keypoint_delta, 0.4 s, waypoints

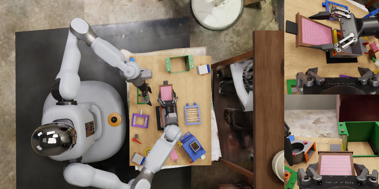R 194 1888 41, -9 53 84, 100 2 9, 79. L 100 1851 -12, 40 74 -54, -2 -58 -82, 91. Camera 1992, 2 100 1, 100 -2 0

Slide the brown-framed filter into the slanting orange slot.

R498513499541502502458499495 L500500500500497497500502505
